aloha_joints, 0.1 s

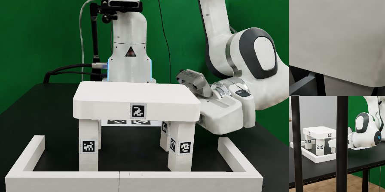R joints 12 45 16 -116 -81 88 26, 502 46 71, 23 -95 -19, -97 -24 1, 31. Camera 1151 -107 276, -96 14 -24, 13 99 3
[0.213, 0.789, 0.271, -2.024, -1.421, 1.533, 0.450, 0.39]

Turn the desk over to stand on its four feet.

[0.216, 0.793, 0.270, -2.022, -1.426, 1.528, 0.457, 0.88]
